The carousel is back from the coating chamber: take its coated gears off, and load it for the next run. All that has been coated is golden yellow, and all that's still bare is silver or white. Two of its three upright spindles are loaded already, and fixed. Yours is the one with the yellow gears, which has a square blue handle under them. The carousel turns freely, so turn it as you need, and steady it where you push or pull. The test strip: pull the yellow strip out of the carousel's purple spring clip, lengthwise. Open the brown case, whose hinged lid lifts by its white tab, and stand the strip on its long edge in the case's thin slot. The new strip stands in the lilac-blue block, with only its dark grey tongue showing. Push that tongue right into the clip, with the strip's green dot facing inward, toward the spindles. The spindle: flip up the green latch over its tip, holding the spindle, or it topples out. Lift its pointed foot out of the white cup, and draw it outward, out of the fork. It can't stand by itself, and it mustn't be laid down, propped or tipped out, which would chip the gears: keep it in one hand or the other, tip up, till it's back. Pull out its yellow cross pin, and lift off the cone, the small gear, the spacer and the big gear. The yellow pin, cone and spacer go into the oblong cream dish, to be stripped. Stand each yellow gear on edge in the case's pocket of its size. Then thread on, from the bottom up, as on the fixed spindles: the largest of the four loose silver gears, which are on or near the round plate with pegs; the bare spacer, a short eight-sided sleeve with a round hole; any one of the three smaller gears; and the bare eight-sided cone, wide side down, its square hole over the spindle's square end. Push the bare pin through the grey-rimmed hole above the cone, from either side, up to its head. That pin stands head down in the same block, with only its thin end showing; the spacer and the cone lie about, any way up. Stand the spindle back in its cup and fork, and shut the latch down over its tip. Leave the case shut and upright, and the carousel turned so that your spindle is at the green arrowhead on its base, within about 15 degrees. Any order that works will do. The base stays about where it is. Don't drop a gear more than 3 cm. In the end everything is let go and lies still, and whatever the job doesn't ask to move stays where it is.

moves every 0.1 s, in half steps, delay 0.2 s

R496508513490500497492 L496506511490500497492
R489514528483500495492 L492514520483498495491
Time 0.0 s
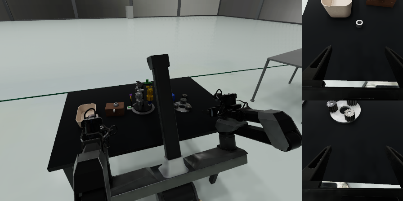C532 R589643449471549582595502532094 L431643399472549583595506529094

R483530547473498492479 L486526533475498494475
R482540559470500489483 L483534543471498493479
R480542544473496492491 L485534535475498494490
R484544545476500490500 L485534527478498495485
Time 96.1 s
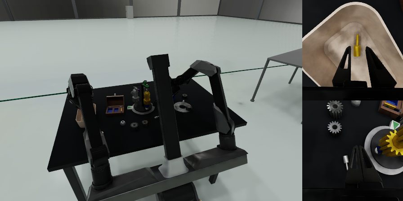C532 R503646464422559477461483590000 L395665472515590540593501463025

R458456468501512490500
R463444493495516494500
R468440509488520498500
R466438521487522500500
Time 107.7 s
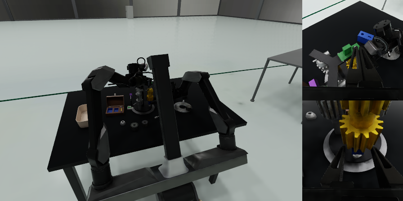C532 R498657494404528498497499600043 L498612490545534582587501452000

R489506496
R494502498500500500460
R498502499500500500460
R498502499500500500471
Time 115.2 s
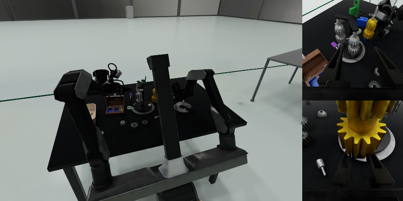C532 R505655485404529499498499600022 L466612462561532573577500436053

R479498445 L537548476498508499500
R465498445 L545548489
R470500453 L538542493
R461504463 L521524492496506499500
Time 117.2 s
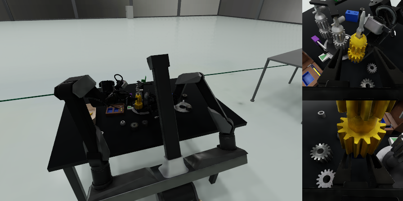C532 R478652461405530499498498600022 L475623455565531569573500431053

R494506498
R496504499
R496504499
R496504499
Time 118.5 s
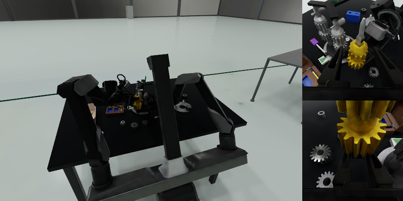C532 R477653460405530498498498600022 L478625459564531570574501432053

L503498503500500500483
L501496503502500501490
L499494502502500501490
L499496502501500498490
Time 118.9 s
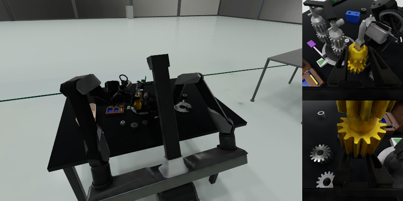C532 R477653460405530499498498600022 L480626461565531570573502432034

L501494503
L501494503
L499482502
L499468502
L499442502
L500422500
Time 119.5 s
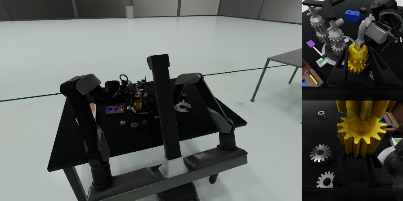C532 R477653460405531498498498600022 L480625461565533569573501431034

L500410500505498497490
L499408502505498497490
L500414500505500497490
L500424500506500495490
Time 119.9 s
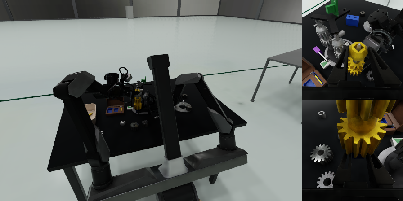C532 R477653460405530498498498600022 L480614461564533569573501432034

L478438497498492499490
L455448497489486501490
L437466493485482502490
L425488493482476503490
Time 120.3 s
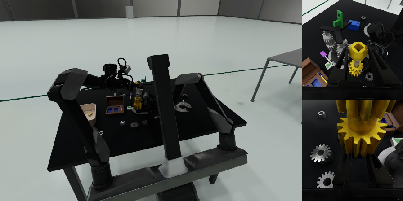C532 R477653460405530498498498600022 L478604460562536570575500434034

L447496494487484502490
L456510495489486503490
L447528494484482504490
L446532492484482505490
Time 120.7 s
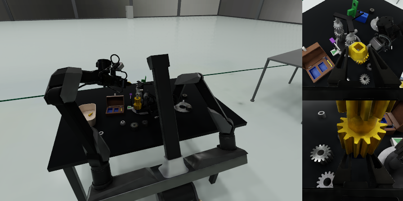C532 R477653460405530498498498600022 L467603459553545572582494443034

L444532491482482505490
L439534494480482504490
L447528496484484504490
L444528497486482504490
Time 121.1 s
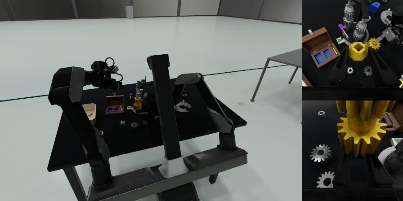C532 R477653460405530498498498600022 L457610458543556571588490454034

L440536496482480505490
L445534496484482505490
L447532496484484505490
L441536494480482504490
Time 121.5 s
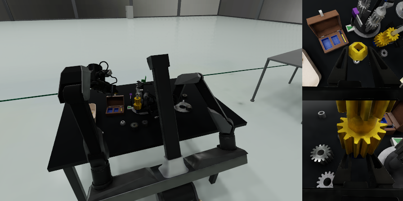C532 R477653460405531498498498600022 L446617456533565568593488466034

L447532496482484505490
L445534496484482505490
L441536494482482505490
L449532495482484503490
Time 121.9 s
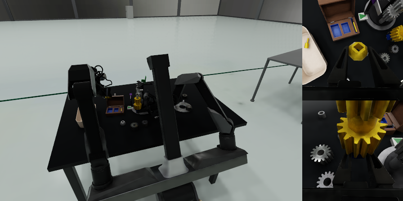C532 R477653460405531498498498600022 L435624455524574563597488478034

L447534496482484503490
L441538494482482505490
L445536496482482505490
L445536496482482505490
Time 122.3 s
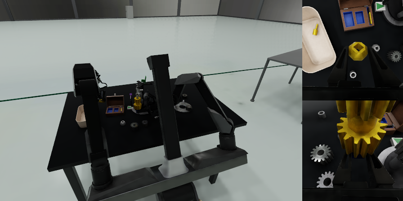C532 R477653460405531498498498600022 L423632453514583554599489492034

L441538494479482506490
L447536494482484505490
L447536494482484503490
L440540492480480504490
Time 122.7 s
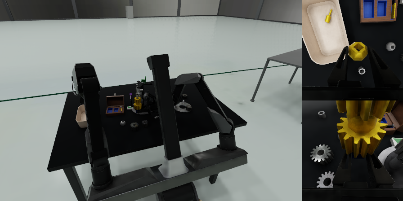C532 R477653460405531498498498600022 L414638452506589545600492504034

L445536494482482503490
L451542497484486504490
L448550499484484505490
L456546499487486502490
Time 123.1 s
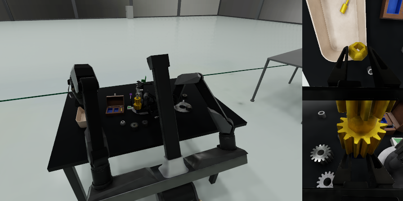C532 R477653460405531498498498600022 L403645451499594535599496515034

L473556500490492499490
L485568502494494500490
L496550501
L503552499
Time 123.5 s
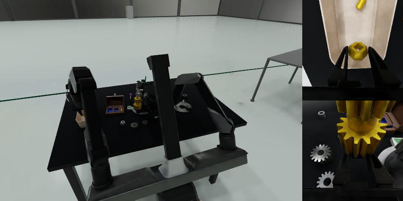C532 R477653460405531498498498600022 L396655451494596527597499523034

L501558504
L501542503498500499514
L506522495496500499513
L502502501500500500508
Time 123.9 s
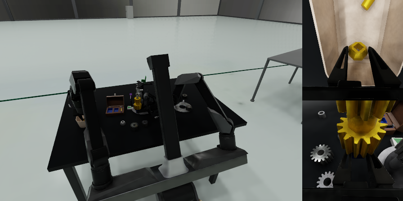C532 R477653460405531498498498600022 L395666450495597525597499524037

hold
hold
hold
L500462500
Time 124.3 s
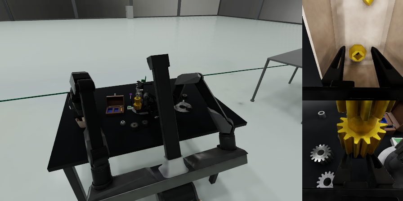C532 R477653460405531498498498600022 L395667450495597525597499524045

L501428498
L512404502513508500500
L525400501521514500500
L539426495525518499500
L547452498528522496500
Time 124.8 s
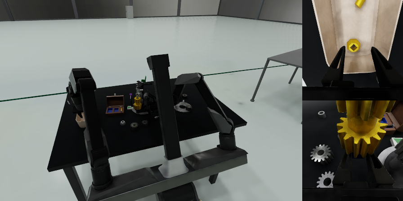C532 R477653460405531498498498600022 L398655450498596529598496521045

L550470493527522494516
L550474494528522496516
L550476494528524496509
L552474495528524496500
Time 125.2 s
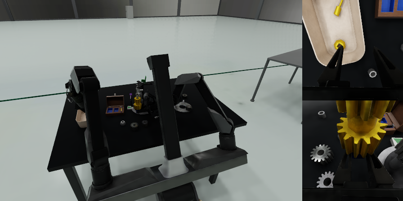C532 R477653460405531498498498600022 L407646450507588546599490504056

L554476496529522494500
L560476495529524494500
L566478497527524494500
L571478501527524494500
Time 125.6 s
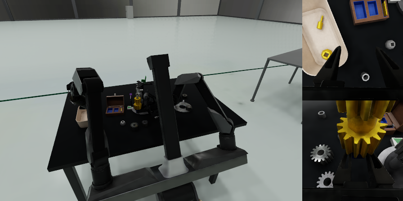C532 R477653460405531498498498600022 L418642450520576561598486485061

L575480502526522496500
L577480503525520495500
L562484502518516495500
L561486504518516497500
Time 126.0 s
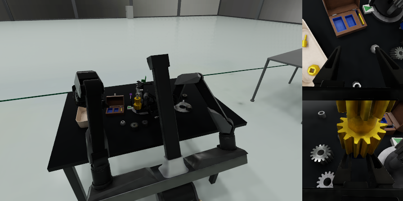C532 R477653460405531498498498600022 L431638451533563570594488467061

L570486505520518496500
L568486502518518495500
L568488504516518495500
L574486506519518493500
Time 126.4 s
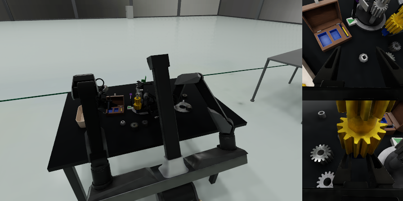C532 R477653460405531498498498600022 L444635452543552574589491455061

L566490504517516493500
L565492501514518494500
L561494504514516496500
L558494503514514496500
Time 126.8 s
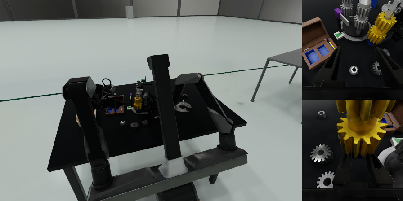C532 R477653460405531498498498600022 L456631453553540575583495444061

L544498501509512497500
L535500500507510498500
L530500503507508498500
L527500502505508497500
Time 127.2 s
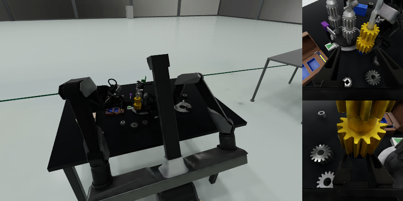C532 R477653460405531498498498600022 L466629454560532574578498437061

L521502500504506499500
L518502501
L516502501503504499500
L519500500504506499500
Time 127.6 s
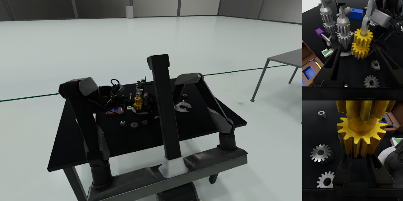C532 R477653460405531498498498600022 L470628455563528572575500434061

L517502499504506499500
L513502500
L506504500
hold
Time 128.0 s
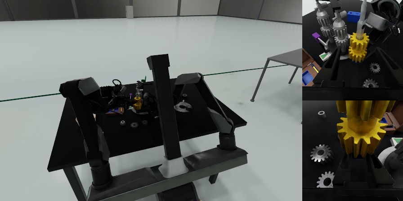C532 R477653460405531498498498600022 L473628455565525572574502432061

hold
hold
L513504512
L521508525
L528512532
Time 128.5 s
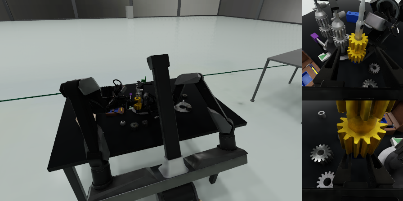C532 R477653460405531498498498600022 L474628455566525571573502432061

L530514532499500497500
L521510521499500497470
L510506509498500499470
L501502503500500500483
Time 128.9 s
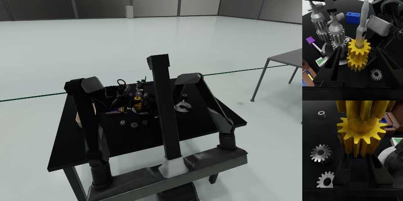C532 R477653460405531498498498600022 L479630460566525571573502432055

L499498504500500500491
L499498502500500500491
L499496504500498500491
L499496504
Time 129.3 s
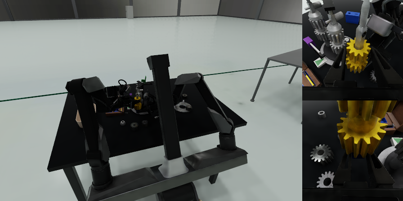C532 R477653460405531498498498600022 L479631460566526571573501432041

L499496504
L499482502
L499468502
L499440502
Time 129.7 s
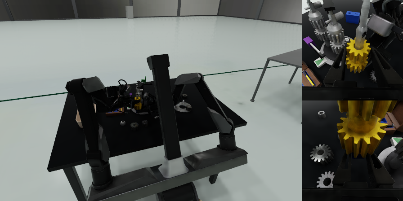C532 R477653460405531498498498600022 L480631460565526571573501432041

L499418502505500497490
L501398504510500495490
R499504502 L499396504512500495490
R499504502 L499396504509500497490
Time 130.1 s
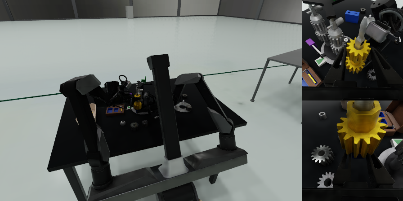C532 R477652460405530498497498600022 L480624460565530570573499432041

R500504500 L499398502508500496490
R502506501 L499404502509500497490
R503506499 L497414501509498497490
R503506499 L490434505500492492490
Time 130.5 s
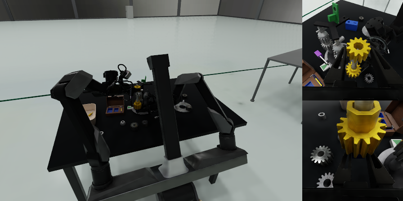C532 R476652460404530498498498600022 L480609460565530570573500432041

R502506501 L485448508491486489490
R501506498 L477466512485478487490
R501506498 L477476512484476485490
R502506501 L477488512482476484490
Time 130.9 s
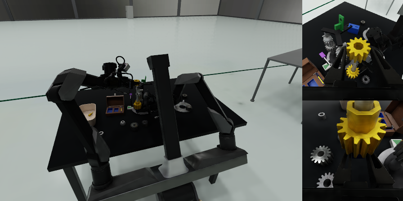C532 R476652460404530498498498600022 L478601461561532573578493438041

R503506499 L479494514482476484490
R501506498 L476500516481474486490
R501506498 L474506515481474486490
R503506499 L476510516481476486490
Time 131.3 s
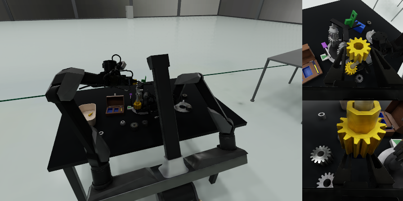C532 R477652460405530498498498600022 L474602463551538577586476455041

R503506499 L474512515481476486490
R503506499 L474516517479474485490
R501506498 L474518517479474485490
R501506498 L474518517481474488490
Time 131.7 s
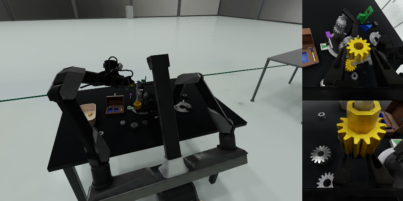C532 R477652460405530498498498600022 L470606465541547578589462476041

R503506499 L474520517481474488490
R503506499 L474518515479474485490
R501504498 L474520517479474487490
R501506498 L474518517481474488490
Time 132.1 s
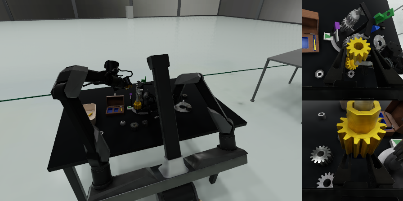C532 R477652460405530498498498600022 L465612467532557576587451500041

R502506501 L474520517479472487490
R503506499 L476520518479474485490
R501506498 L478520518479476485490
R501506498 L476522518479476487490
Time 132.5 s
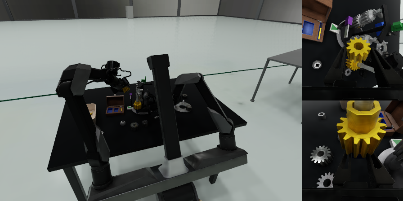C532 R477652460405530498498498600022 L460618469524567570580445525041

R503504499 L476522518479474487490
R503506499 L476522518479474487490
R501506498 L476522518479474487490
R501504498 L476524518479474487490
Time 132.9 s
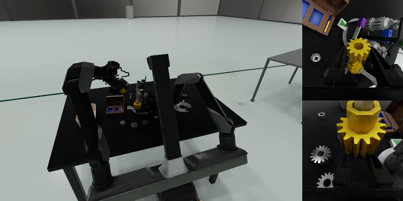C532 R477652460405530498498498600022 L456623471519576562568444548041

R501504498 L476524518479474487490
R503506499 L476524518479474487490
R501504498 L475524520479476485490
R501504498 L476526518479476485490
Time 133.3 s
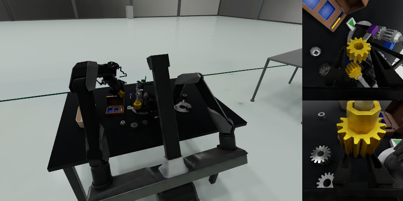C532 R477652460405530498498498600022 L452629473516584551552449568041

R501504498 L474528517479474487490
R501504498 L474528517476474489490
R501506498 L474530517476474489490
R500504500 L475536520479474487490
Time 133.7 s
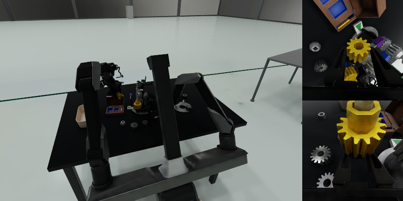C532 R477652460405530498498498600022 L447634475517590539534457584041

L476540518477474487490
L474544515477474487490
L474548515477474487490
L474552515477476487490
